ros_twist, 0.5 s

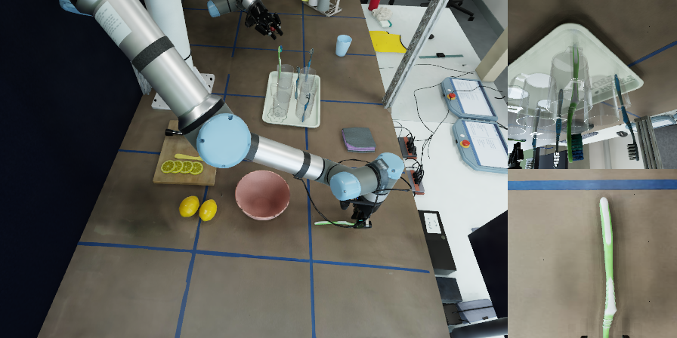R 743 -660 31, -1 -8 -100, -2 100 -8, 34. L 435 187 214, 68 -57 -47, 67 74 7, 42. Camera 403 -1121 985, -3 57 -82, 100 7 1

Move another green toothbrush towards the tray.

right_twist: {linear: {x: -0.002, y: 0.002, z: -0.009}, angular: {x: 0.01, y: -0.01, z: -0.01}}
right_gripper: {position: 0.018}
left_twist: {linear: {x: 0.000, y: 0.000, z: 0.000}, angular: {x: 0.00, y: 0.00, z: 0.00}}
left_gripper: {position: 0.042}
